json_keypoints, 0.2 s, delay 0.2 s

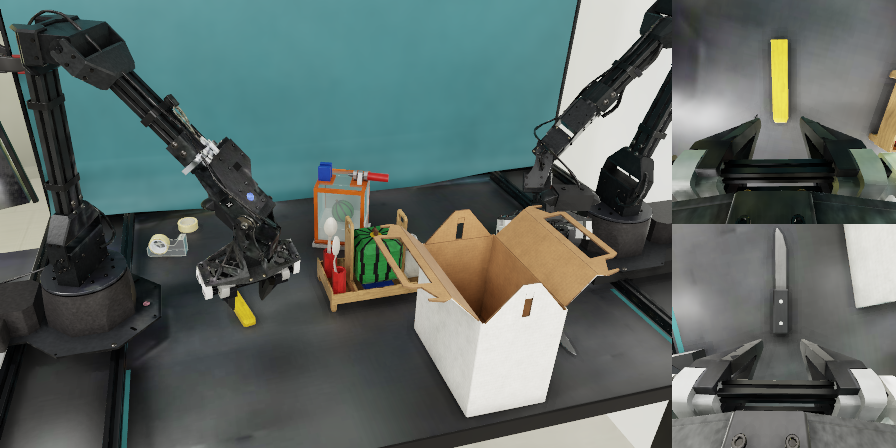R -82 -274 53, -45 13 -88, 19 98 4, 43. L -33 228 55, 36 8 -93, 24 -97 1, 45. Camera -811 277 627, 84 -21 -49, -24 -97 0
{"right": {"points": [-27.4, -289.4, 158.5, -87.8, -305.3, 51.3, -75.7, -243.1, 54.0]}, "left": {"points": [-76.1, 218.5, 166.6, -25.2, 196.9, 55.3, -40.5, 259.7, 54.8]}}

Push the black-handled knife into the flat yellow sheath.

{"right": {"points": [-25.3, -285.1, 156.8, -90.0, -305.8, 52.7, -78.5, -242.2, 53.0]}, "left": {"points": [-76.0, 218.6, 166.7, -25.1, 196.4, 55.3, -40.6, 260.1, 54.9]}}
